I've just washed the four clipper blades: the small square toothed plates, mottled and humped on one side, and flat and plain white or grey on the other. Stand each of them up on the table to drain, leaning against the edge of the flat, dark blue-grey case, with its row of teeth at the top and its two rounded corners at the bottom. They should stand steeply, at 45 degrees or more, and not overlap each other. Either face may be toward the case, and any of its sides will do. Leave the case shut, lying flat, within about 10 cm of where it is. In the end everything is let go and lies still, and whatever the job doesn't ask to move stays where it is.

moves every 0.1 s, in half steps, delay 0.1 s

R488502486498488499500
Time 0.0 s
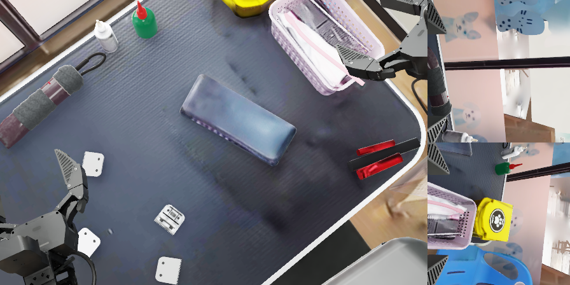C579 R553698339439559553564497577108e620682232 L421700283460527588591500542108e489691152

R478506470497476497500
R474510462497468495489
R474510459498464493489
R474510459498462493480e561462533
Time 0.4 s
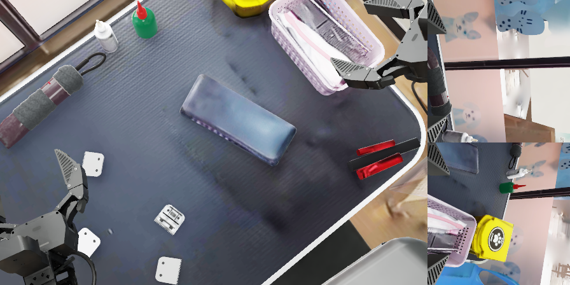C579 R547698331431561538546497589101e627679235 L421700283460527588591500542108e489691152

R474512456496460492485e557462541
R477514458498460490480
R473512458499462492486
R474512456499462492480
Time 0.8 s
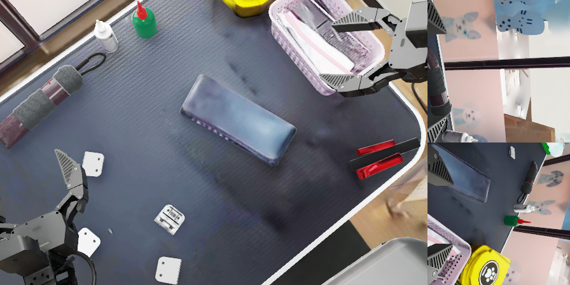C579 R541700323426566517519496598079e636672244 L421700283460527588591500542108e489691152

R472512455498460490486
R473512458498460490491
R468508459501460493500
R468510459501462493500
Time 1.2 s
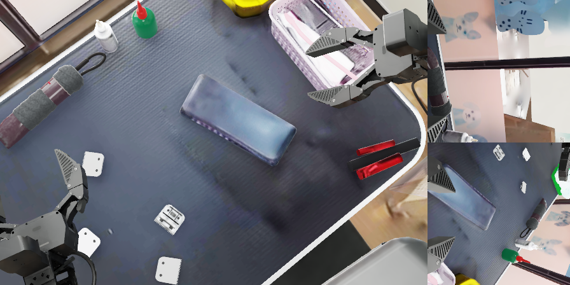C579 R535702314429570495490497599065e640667255 L421700283460527588591500542108e489691152

R470510458502462491500
R471508459502460491500
R471508459503460490500
R470508461505462491500
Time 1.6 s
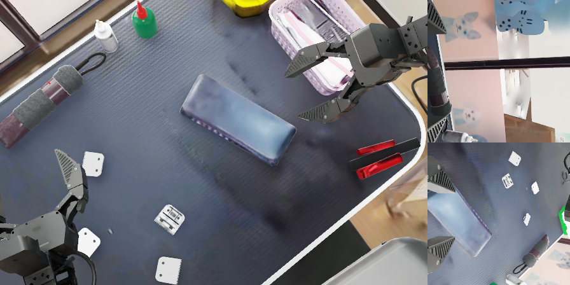C579 R529704305437575477463497593065e640662269 L421700283460527588591500542108e489691152

R470508458505460491500
R471508459505460491500
R472508462506462492500
R470508463509462492500
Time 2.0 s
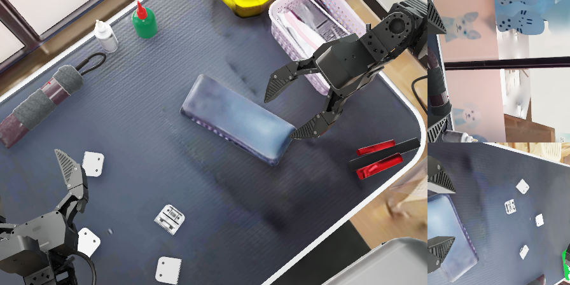C579 R523706296451579463438498579065e635658283 L421700283460527588591500542108e489691152

R469506462509460492500
R467506461509460492500
R466506463509462495500
R466504460509462495500
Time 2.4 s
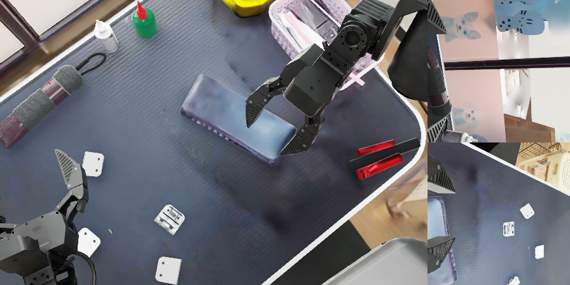C579 R518708288467584457419498558065e624659293 L421700283460527588591500542108e489691152

R466506460509462495500
R464506458511462496500
R466506460512462497500e432500537
R466506460512462497500e433490539
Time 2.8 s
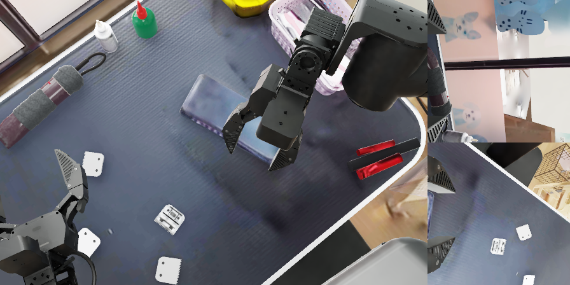C579 R512710279482588457406498534065e610663299 L421700283460527588591500542108e489691152

R469508462515462497500
R467508461515462497500
R468508459514462498500
R468508459516462500500e428478529
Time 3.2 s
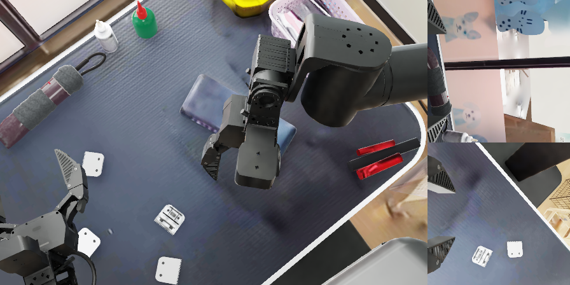C579 R506711272495593464400498507065e596662304 L421700283460527588591500542108e489691152

R468510459516464500500e427470531
R470510463517462501500
R469510462517462501500
R470510461517464504500e426474512
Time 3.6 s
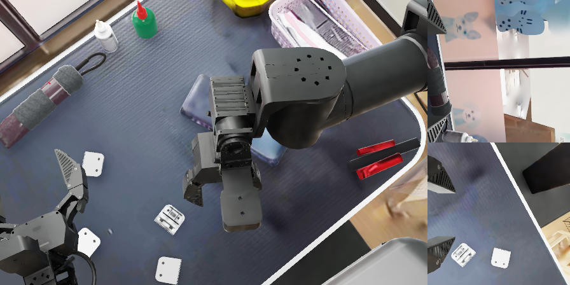C579 R500714264503597474402498480065e582659308 L421700283460527588591500542108e489691152

R468510459517464504500e426464515
R471512466519464505500
R468512464519464508500
R470512461519466508500e430468501
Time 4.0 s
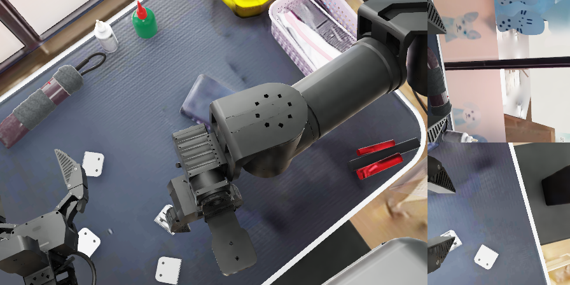C579 R494716256504599488410498456065e568655308 L421700283460527588591500542108e489691152

R471512459518466509500e428458501
R471512466520464511500
R472514468517466511500
R483510476511480506500
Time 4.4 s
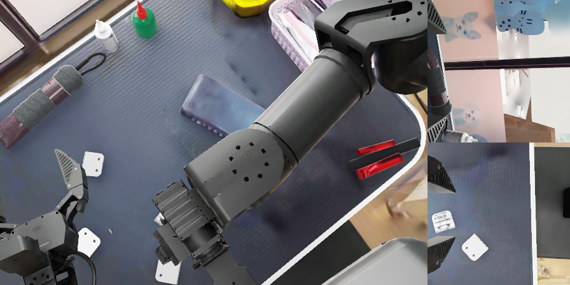C579 R487719248497600501424498435065e556649307 L421700283460527588591500542108e489691152

R487508482509484508500e463466498
R484508482511482509500e462460500
R487506487512480507500
R490506490508486506500
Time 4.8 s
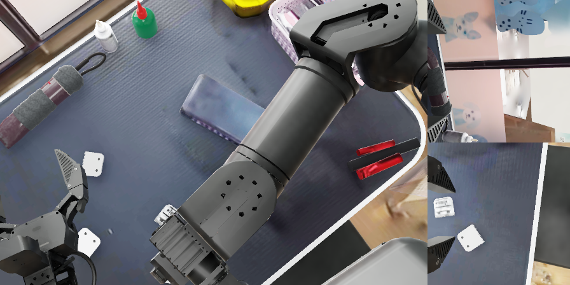C579 R484720244491599506432499426065e549646306 L421700283460527588591500542108e489691152

R492506491505490507500
R492506488505490507500
R492504488506488505500e481484495
R493504489506488505500e483482496
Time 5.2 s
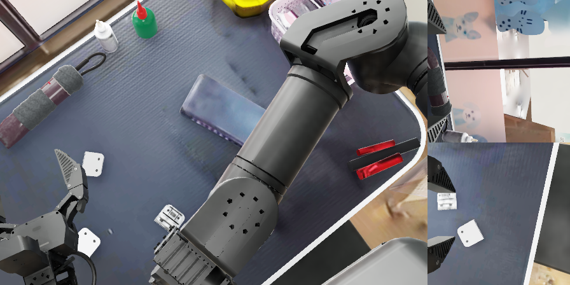C579 R483721242486599509438499422065e547644305 L421700283460527588591500542108e489691152

R493504492505490507500
R495506491505490507500
R497502495503494503500
hold
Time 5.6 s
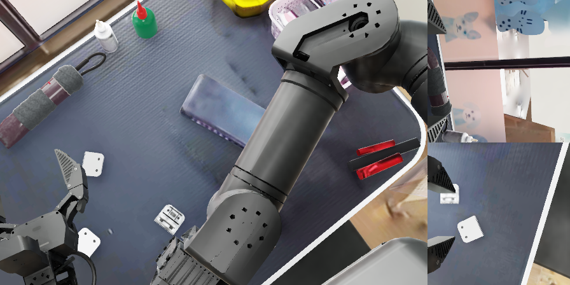C579 R481722241482598512443499418065e544643304 L421700283460527588591500542108e489691152

hold
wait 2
R490506490505486509500
R484510482512476517500
R497510485510482510500
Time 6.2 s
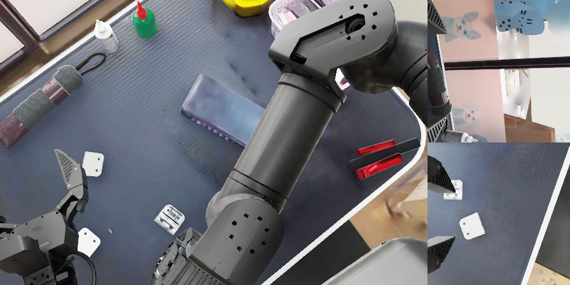C579 R479723239475596514450499414065e543643303 L421700283460527588591500542108e489691152

R497510488507482513500
R489510488509478517500e510518498
R499512489508482512500e511524496
R500512490506486512500
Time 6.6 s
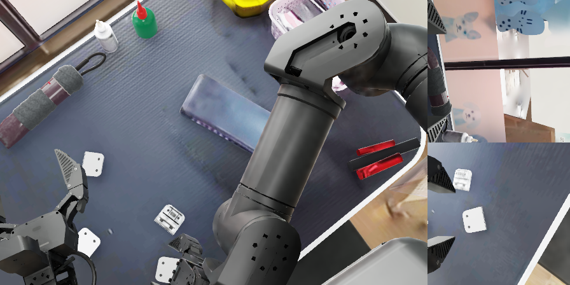C579 R477724237463592515462500408065e543644303 L421700283460527588591500542108e489691152

R501512493505484517500
R502512494506484515500
R503514497506482518500e531526507
R501512496507478523500e541532510
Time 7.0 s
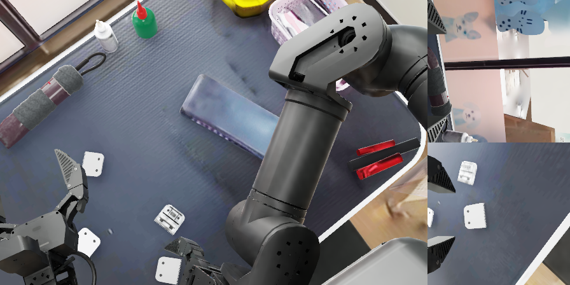C579 R475725236448584514474500403065e546646303 L421700283460527588591500542108e489691152

R511516496505484517500
R510512498503488512500
R506506499501494506500
R507506501e513512500
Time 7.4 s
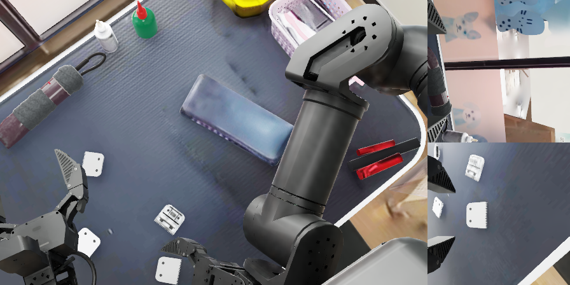C579 R476727235439578511483500401065e551650305 L421700283460527588591500542108e489691152

Re510510500
hold
hold
hold
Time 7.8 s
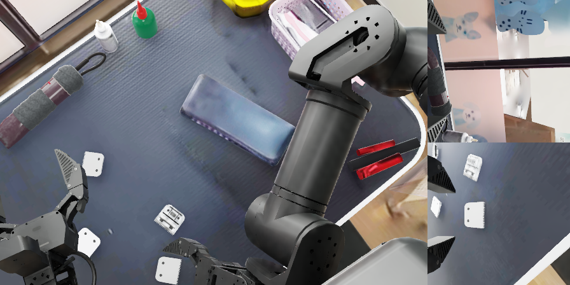C579 R476727235439579510483500401065e552651305 L421700283460527588591500542108e489691152

R500512503
R500522500
R501528498
R503530497e516530490
R501528496500500500495e519534489
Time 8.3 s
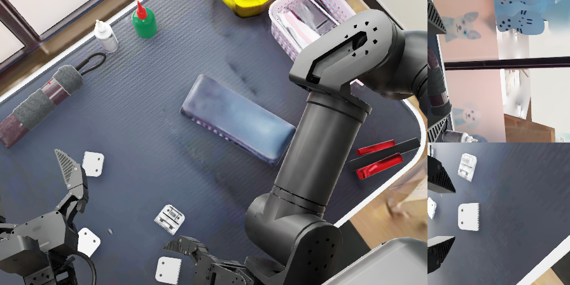C579 R475731235439578511483501401065e553653304 L421700283460527588591500542108e489691152

R503524497498502499495
R503516497
R501514498
R501514498
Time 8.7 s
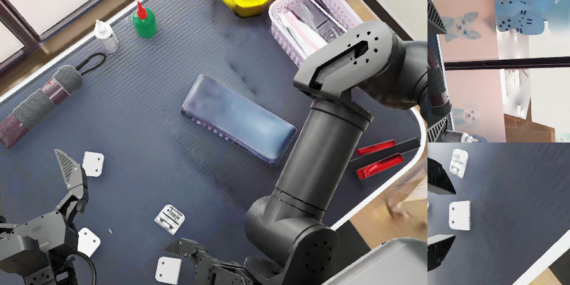C579 R476735235439579511482500402061e555657302 L421700283460527588591500542108e489691152

R501512498e516520493
R501512498500500500495e519524492
R501514498500500500495
R501510498
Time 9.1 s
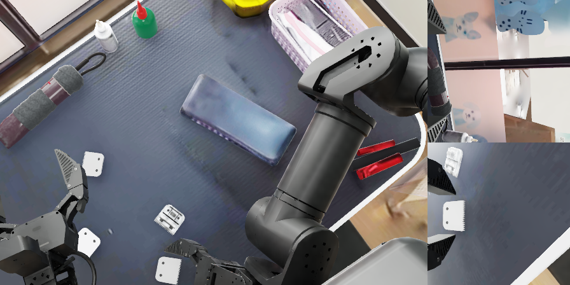C579 R476738235439578511482501402057e557660301 L421700283460527588591500542108e489691152

R501506498
R503504497498500499476
R503502497498500499476e508508496
R503502497500500500482e507508498
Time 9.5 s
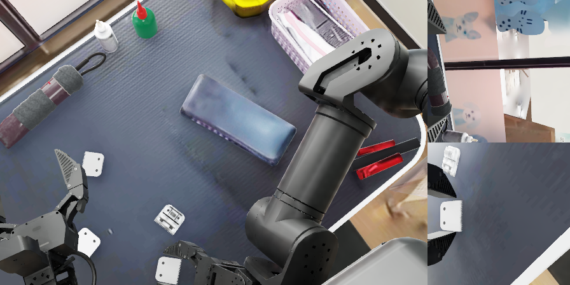C579 R476738235439579511482500402045e557661301 L421700283460527588591500542108e489691152

R501502498500500500489
R501500498500500500489
R500500500500498500489
hold
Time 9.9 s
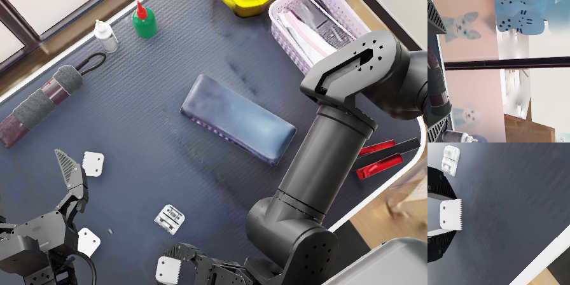C579 R476738235439578511482500402045e558661301 L421700283460527588591500542108e489691152

hold
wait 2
R500488500
R500476500
R502468504498508490490
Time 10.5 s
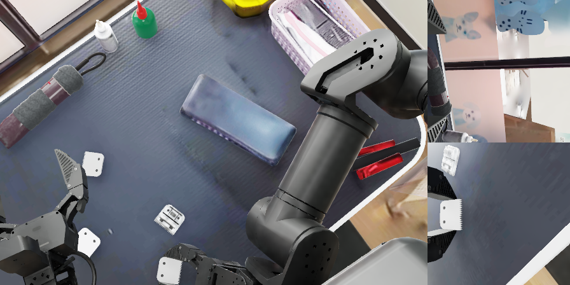C579 R476737235439579511483500401045e557661301 L421700283460527588591500542108e489691152

R504466508497514482490
R502464510493518479490e488502493
R507468511492522475490e489504491
R511474512490526474490
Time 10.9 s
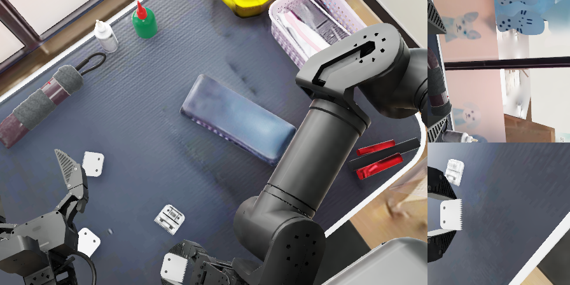C579 R480732238457589514470501405045e555659301 L421700283460527588591500542108e489691152

R513476513489526476490
R514478514488526477490
R516480515488526477490
R517484517488528477490
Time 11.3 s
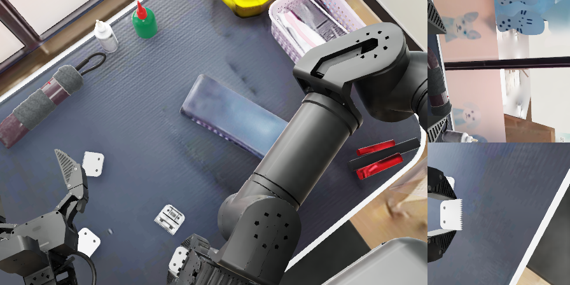C579 R485728240477597513453500411045e554659301 L421700283460527588591500542108e489691152

R518486519486530479490e497478513
R519488521485530480490e501472521
R519486528487530482490
R518486525485530483490
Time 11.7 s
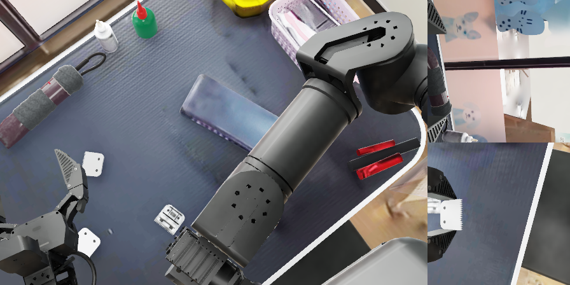C579 R490726243495600504436500423045e555656303 L421700283460527588591500542108e489691152

R518488522485532483490e517480521
R522490520483532483490e520474523
R520488526486530486490
R521488525484532487490
